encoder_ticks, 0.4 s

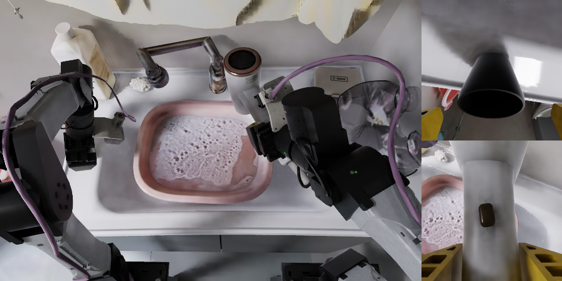R joints 29 60 50 -32 4 0, 283 -85 215, 69 31 -66, 44 -89 4, 45. L joints 12 105 69 -54 -22 86, 305 356 59, -6 37 -93, -96 -27 -4, 94. Camera -2 2 760, 41 4 -91, 1 -100 -4
2382,2730,2620,1688,2090,2047,45,2182,3238,2833,1438,1801,3022,94

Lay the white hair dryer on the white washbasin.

2542,2888,2661,1832,2031,2042,0,2399,3059,2812,1388,2173,3029,94
